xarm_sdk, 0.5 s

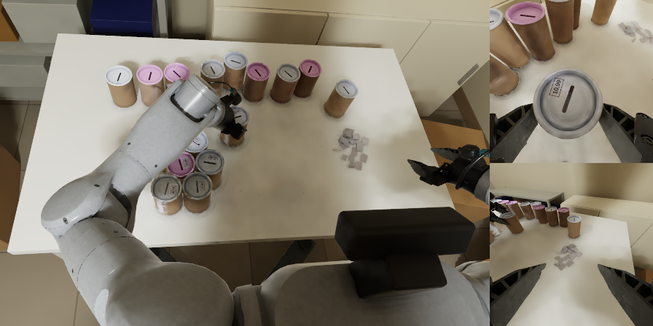R 360 -401 184, 75 31 -58, 38 -93 -1, 82. L 527 58 70, 34 -45 -82, -79 -61 1, 70. Camera 2 179 856, 45 -16 -88, -9 -99 14
right.set_servo_cartesian([360.3, -401.2, 184.3, -179.3, -54.4, 21.5])
right.set_gripper_position(839)
left.set_servo_cartesian([526.7, 58.3, 70.2, 179.6, -34.5, -52.2])
left.set_gripper_position(716)

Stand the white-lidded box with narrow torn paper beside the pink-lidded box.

right.set_gripper_position(850)
left.set_servo_cartesian([543.5, 154.6, 177.0, 179.8, -34.8, -61.5])
left.set_gripper_position(605)
